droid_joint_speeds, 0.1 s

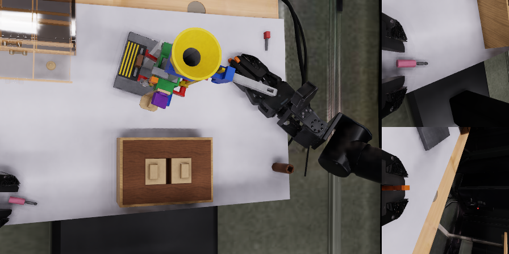R joints 97 -121 -38 -99 -73 -38 -13, 488 -188 54, 73 57 -38, 62 -79 0, 8. L joints -78 101 -119 -108 14 -27 -55, 167 338 38, -17 -59 -79, -96 27 1, 39. Camera 292 202 876, 4 -30 -95, -1 -95 30

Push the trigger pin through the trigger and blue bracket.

[0.00, 0.00, 0.00, 0.00, 0.00, 0.00, 0.00, 1.00, 0.00, 0.01, 0.00, -0.01, -0.05, -0.02, 0.07, 1.00]
